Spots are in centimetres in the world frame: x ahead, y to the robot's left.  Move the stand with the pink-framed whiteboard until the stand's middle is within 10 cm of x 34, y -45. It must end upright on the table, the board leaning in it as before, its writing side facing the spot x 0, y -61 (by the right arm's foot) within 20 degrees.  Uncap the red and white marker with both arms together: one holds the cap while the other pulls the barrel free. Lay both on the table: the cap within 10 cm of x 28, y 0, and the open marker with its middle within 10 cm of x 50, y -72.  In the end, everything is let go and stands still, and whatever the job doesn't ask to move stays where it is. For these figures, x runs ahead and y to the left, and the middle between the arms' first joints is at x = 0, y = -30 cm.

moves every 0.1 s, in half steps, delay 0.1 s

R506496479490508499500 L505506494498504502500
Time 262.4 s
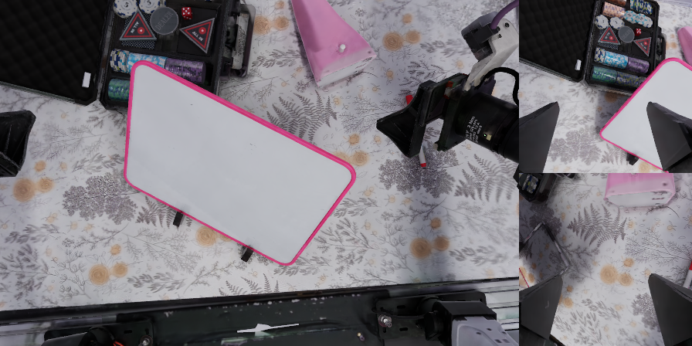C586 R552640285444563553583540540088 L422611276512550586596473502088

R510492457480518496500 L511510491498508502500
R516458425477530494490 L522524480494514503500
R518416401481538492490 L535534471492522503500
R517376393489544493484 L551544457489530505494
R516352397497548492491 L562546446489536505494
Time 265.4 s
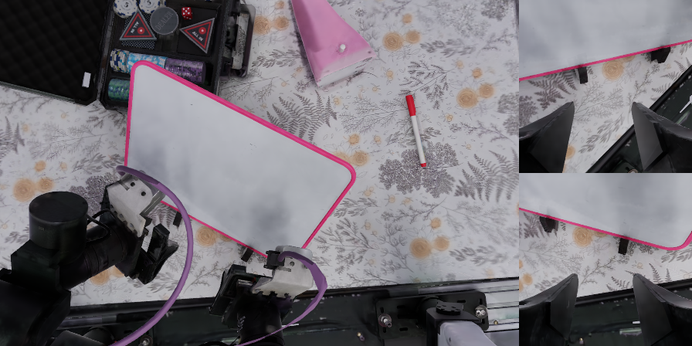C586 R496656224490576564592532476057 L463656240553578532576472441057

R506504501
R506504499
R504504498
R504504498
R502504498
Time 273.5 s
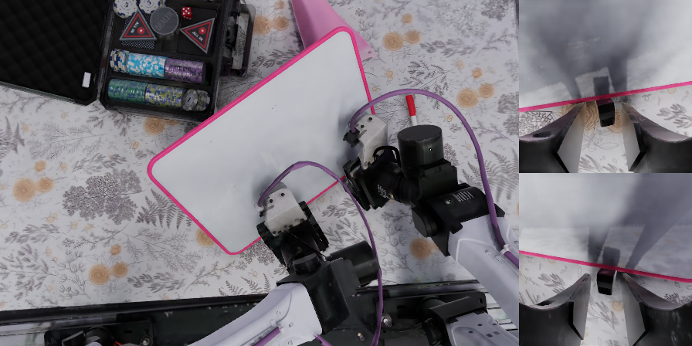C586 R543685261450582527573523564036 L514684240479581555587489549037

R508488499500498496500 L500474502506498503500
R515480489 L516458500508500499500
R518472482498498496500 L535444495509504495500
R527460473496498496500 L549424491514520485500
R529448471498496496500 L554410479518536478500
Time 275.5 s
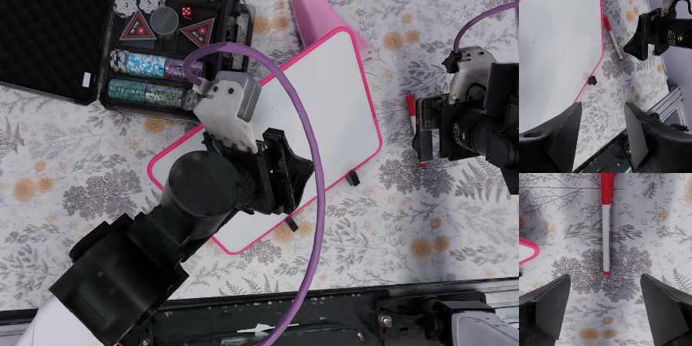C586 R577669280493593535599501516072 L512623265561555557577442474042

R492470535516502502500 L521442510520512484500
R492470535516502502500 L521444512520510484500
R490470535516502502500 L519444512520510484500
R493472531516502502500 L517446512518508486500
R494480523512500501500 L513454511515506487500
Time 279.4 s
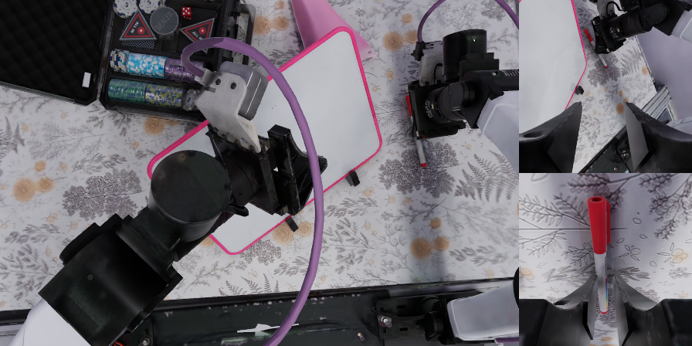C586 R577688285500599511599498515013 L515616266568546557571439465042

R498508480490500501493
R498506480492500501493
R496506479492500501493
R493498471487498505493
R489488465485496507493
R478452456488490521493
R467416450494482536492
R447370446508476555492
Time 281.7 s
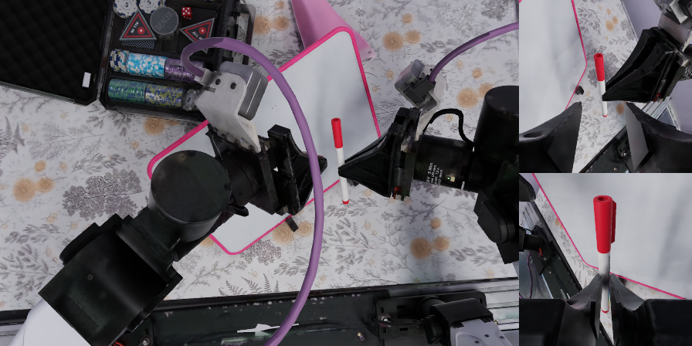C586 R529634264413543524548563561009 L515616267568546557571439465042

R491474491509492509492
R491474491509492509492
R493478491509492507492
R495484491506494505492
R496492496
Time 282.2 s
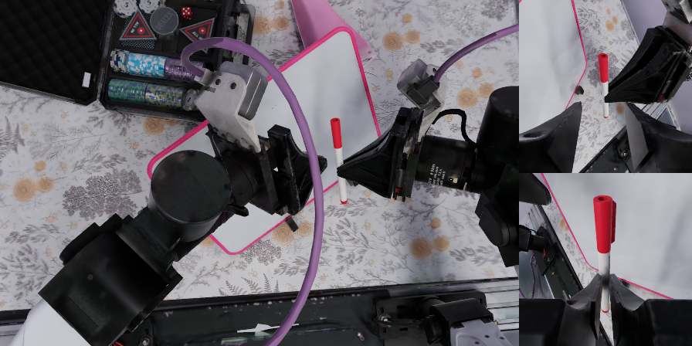C586 R528631263411539523544563564009 L515616267568546557571439465042

hold
hold
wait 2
L508502505500500498500
L515502512502498496500
L532512519
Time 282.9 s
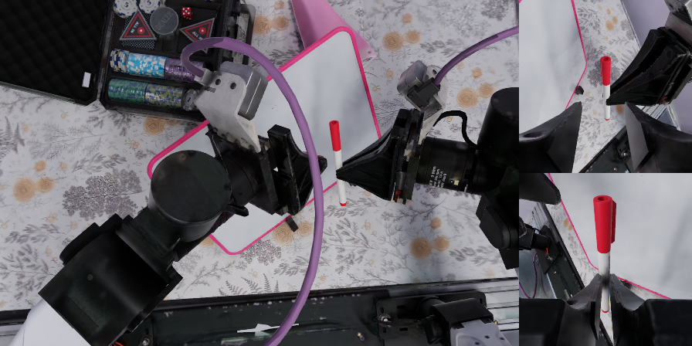C586 R528631263410538522542563565009 L515616267568546557571439465042

L547524529
L559542536498500498500
L567546537
L559528536500500496494
L551504533505500494494
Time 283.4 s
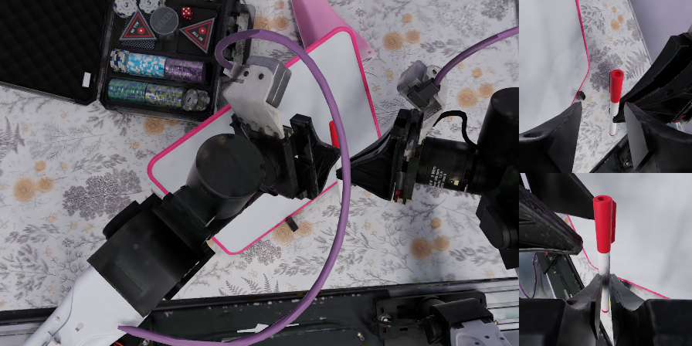C586 R528631263410538522542563565009 L521625271566549556572439468041

L539484528507500493494
L530484525507500495500
L522486516505500494491
L519486512504500496492
L517486510504502496494
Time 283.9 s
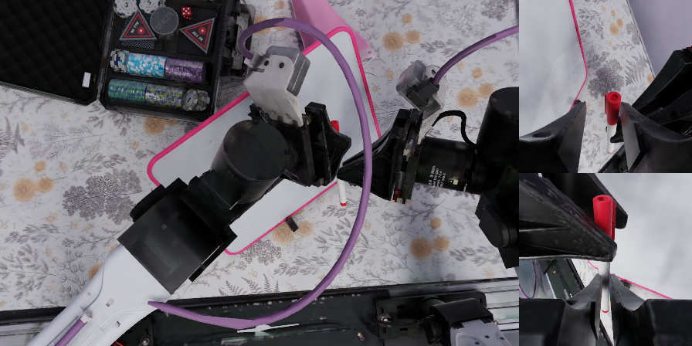C586 R528631263410539522543563565009 L526627274567548557572439468031

L515486510
L515490510
L515490510
L513492507504500496473
L508494503502500498473
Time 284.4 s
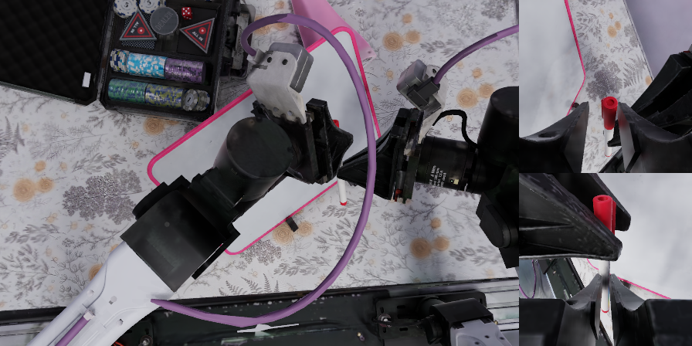C586 R528631263410539522543563565009 L527626275567547557571438467023

L504494500502500498483
L500498502500500500492
L498498502500500500492
L500498500500500500492
R501506492494500501492 L497482514506496497492
R502514484488500499492 L493462525513492493492
R500522476482498498492 L486440541519486488492
R501532466476498498492 L481416550526482485492
R502540458470498497492 L474394562532476479492
R503548450464496496492 L464372575539472476492
R504556442458496494492 L457350584543466470492
R503562434452496493492 L448330593550462467492
R503568428448494493492 L440312598552458463492
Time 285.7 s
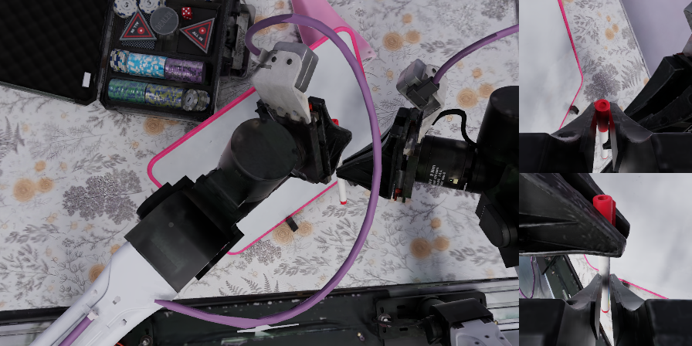C586 R528631263410539522543562565009 L528625275567546558571438466010

R504574422444494492492 L433294606556454459492
R504576418442494492492 L429286607558454460492
R504580416441494492492 L424278611561452458492
R507582414439494490492 L424278611563452456492
R504576420442496492492 L430290595559456458492
R505544454466498495493 L461370528535480475492
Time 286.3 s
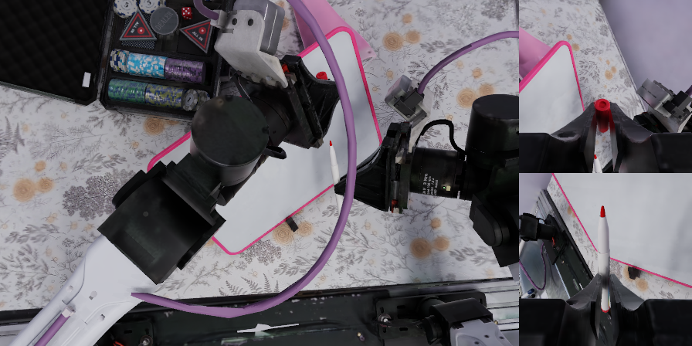C586 R528637257411544513543571556009 L521608289560527575570436467010

R503526470480500498493 L482438500515492489492
R502522476486500499493 L488470495507496495492
R500522480486500501493 L489476493504496496492
R500518482490498501492 L489476493504498496492
R499508488494498501492 L489478493504498496492
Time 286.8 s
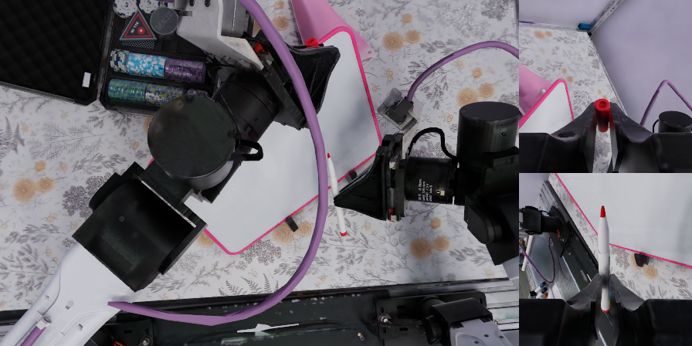C586 R529641253412546509545575549009 L518599291557516580567435465010

R499500494 L491478493
L491478493
L493486493
L496496496
L500508500
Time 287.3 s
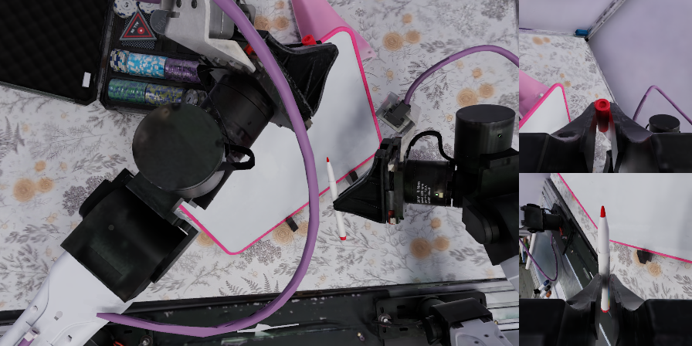C586 R528642252412546508544576547009 L517594290557512581566435463010

L502518502
L502520502
L502520502
L502520502
L504518502
L504516502
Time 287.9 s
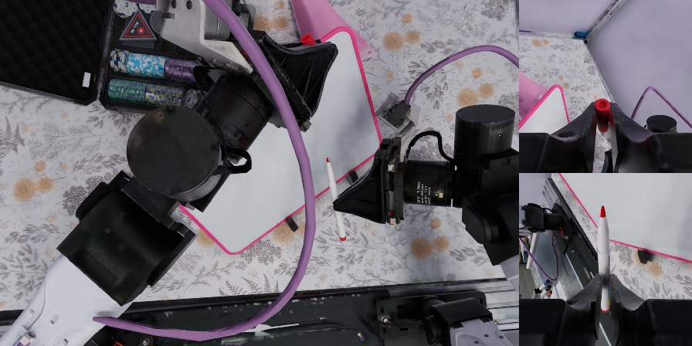C586 R528642252411546507544577547009 L517594290557512581566434463010

L504512502
L502512502
R514510503497502492492 L487534487489502511492
R526518505494504483492 L475556471480504518492
R552526523491512471492 L440578436467506529492
R576528548492520461492 L407576402460506536492
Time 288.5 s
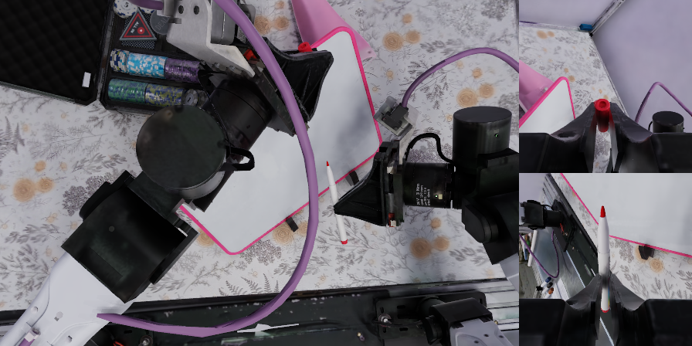C586 R529643250412548505545577545009 L516600289556519580569436467010

R600522581495528451492 L380560377458508538492
R613522592495530445492 L360546369460508538492
R619526594494530441492 L358556371458510540492
R623530593492532441492 L360576371453510544492
R623532593492532441492 L370592378451512545492
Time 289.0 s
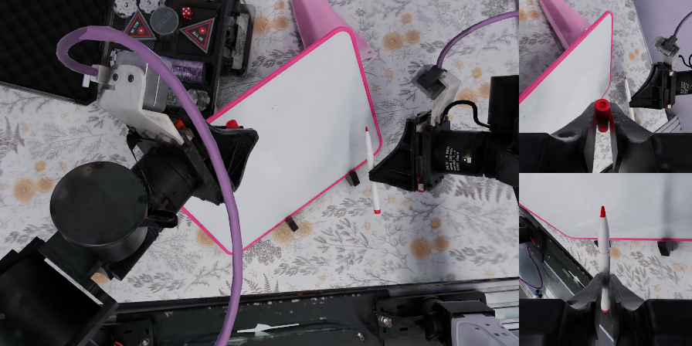C586 R545648265428568515569566530009 L495608269551546572580444478010

R623534595492532443492 L371598382451514545492
R621536597492530443492 L374600395455516544492
R621540599492530445492 L375598407458516540492
R617542598491530447492 L379602423462516538492
R617544598491532447492 L384606438464516537492
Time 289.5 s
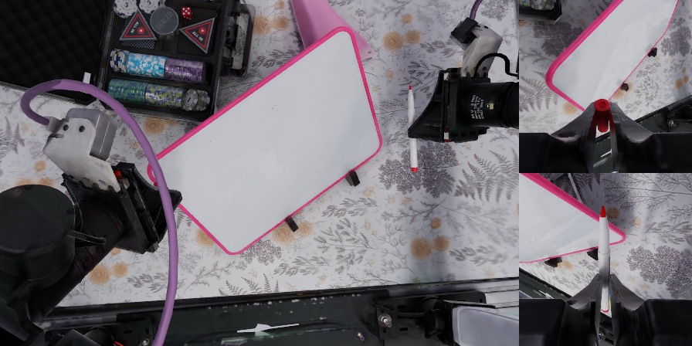C586 R563655283453586519588545513009 L471622254539572557591461488010

R613548596491532449492 L386614454466516535492
R611550596491532451492 L389618469467514533492
R609552593491532451492 L389622483469514533492
R609552593489532451492 L392628495469514533492
R605552591489532453492 L391638503467514533492
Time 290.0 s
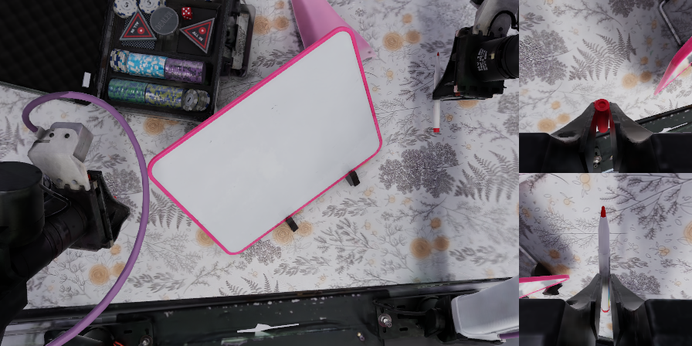C586 R579667300478596518597523498009 L448644249522589541598479493010

R603550591489530455492 L388638511469512533492
R591546578490526463492 L386634513471510531492
R580540564491522469492 L386632513471508531492
R560530538492516477492 L407618509474506523492
R544522521492512483492 L425604504474504519492
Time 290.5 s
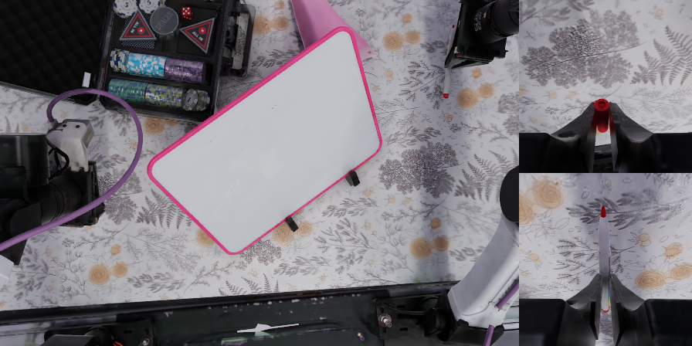C586 R590679318496599514599506487009 L429671250506598518600495494010

R535518510491510487492 L457574504481504512492
R533518509493508489492 L477554506485502507492
R533520509493508489492 L490542503488502503492
R531520509493506489492 L494536501486502501492
R531512509495506489492 L494528499488502501492
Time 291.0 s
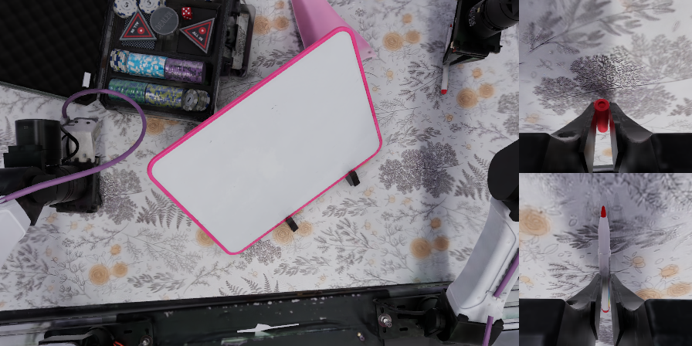C586 R591685320497599510599504485009 L423685252500600508600500494010

R531506509497506488492 L494520497488502501492
R532498503499506488492 L494514499492502501492
R532494503499506488492 L494514499492502501492
R532492503501506488522 L494514499492502501522
R532492503501506488522 L494514499494502501522
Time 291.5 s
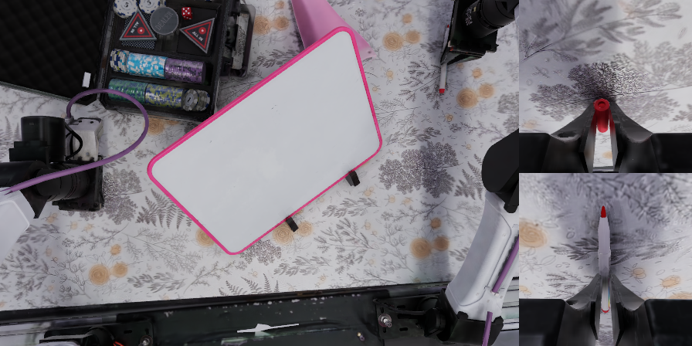C586 R592687321497600508599504485009 L422686252500600505600500494010

R532494503501506488520 L494514499494502501519
R532494503501506488500 L502514496492500495500
R528494503501506490500 L504514496492500495500
R520494504501506492500 L504514496492500495500
R510496503 L504514496492500495500
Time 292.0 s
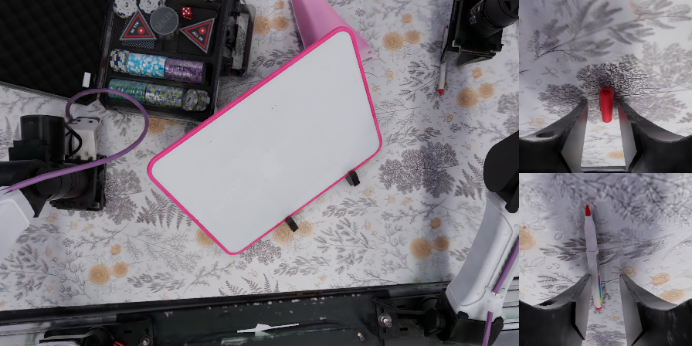C586 R595687321501600509599501483030 L421686252497600505600503493030

R502494498 L505506490490500495500
R497494492496500502500 L505498486488500495500
R497474512506500501500 L507478495497500494500
R500456536520500498500 L508456505505500492500
R502424542541498494510 L509426511529502491510
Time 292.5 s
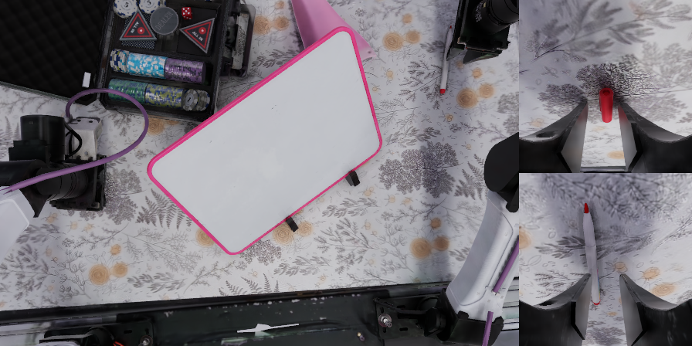C586 R596684322503599510598499482030 L421686252497600505600503493030

R502398540559498492510 L508394517553502489510
R498372522565498491515 L507380511565502489515
R497340528577498490509 L504390498565502489509
R497360532567498491509 L501428492545502490509
R496406516547498495500 L501460488527502493500
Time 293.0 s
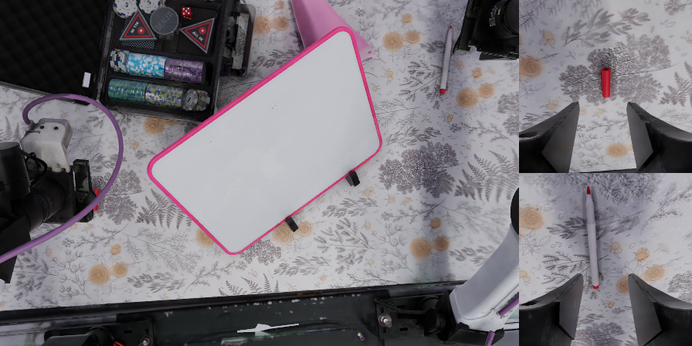C586 R597671321507595531598499481047 L421667254500592540600502494048

R497456514526498497500 L503486492511502495500
R495490508514498499500 L503498494502502496500
R495494508510498501500 L502502496
R495486510510498501500 L502500496
R495484510510498501500 L502500496
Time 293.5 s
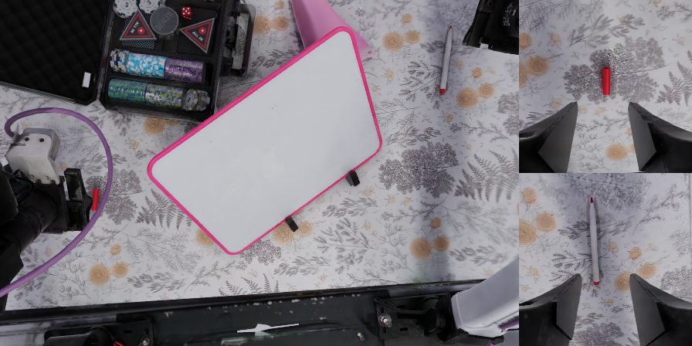C586 R597664322509590542598499481050 L421664253501588547600502495050

R493484509510498501500 L503500494
R493486507510498501500 L502500496
R496484504508498501500 L502500496
R496482504508498501500 L502500496
R495482506506498501500 L500500496
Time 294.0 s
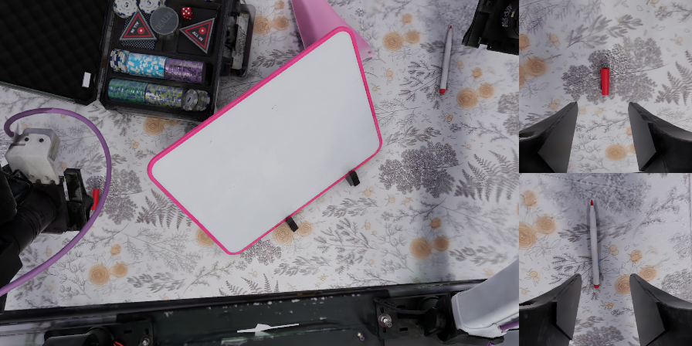C586 R597664322509589544598499481050 L422664253502588547600501494050

R496490504 L500500496
L500500496
R496506498 L500500496
R496506498 L500502496
R496506498 L500502496
R498506498
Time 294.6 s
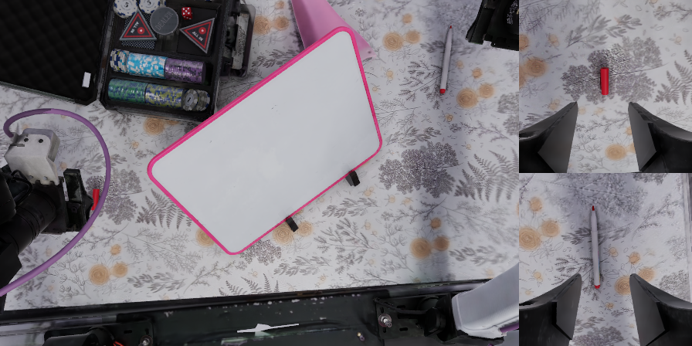C586 R597661323510588547598499481050 L422664253503588547600500494050

R498506498
R498506498
R498506498
R498506498
R498506498
R498504498
R498504498
R500504498
R500504500
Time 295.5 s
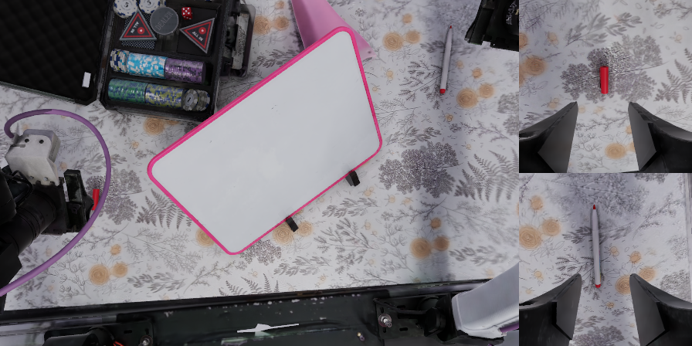C586 R597662323509588546598500481050 L422664253503588547600500494050

hold
hold
hold
hold
hold
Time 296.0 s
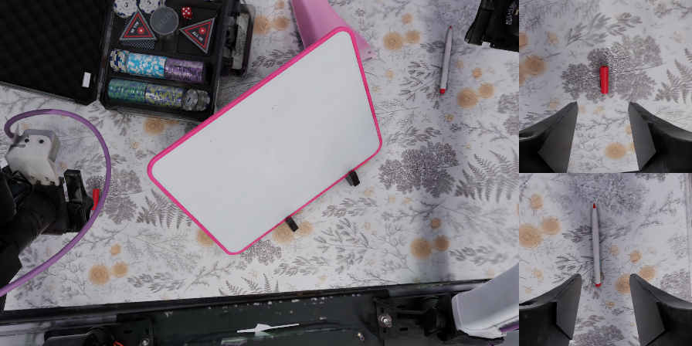C586 R597662322509588546598500481050 L422664253503588547600500494050

hold
hold
hold
hold
hold
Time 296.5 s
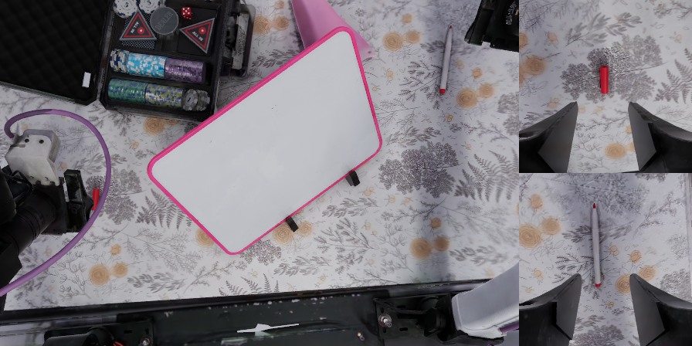C586 R597662322509588546598500481050 L422664253503588547600500494050

done
